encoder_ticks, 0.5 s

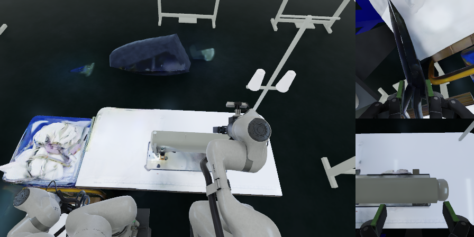R joints -3 -63 -7 -160 -2 127 -5, 353 -283 398, 49 1 -87, 0 -100 -1, 90. L joints 15 -33 81 -170 52 137 -102, 61 466 48, 0 -21 -98, 55 82 -17, 37. Camera -98 -36 1197, 54 -2 -84, 0 -100 2
2013,1335,1971,222,2026,3492,1987,90,2222,1677,2965,110,2641,3608,893,37

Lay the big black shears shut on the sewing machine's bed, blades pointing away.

2013,1335,1971,222,2026,3492,1987,90,2089,1388,3199,81,2827,3433,873,0
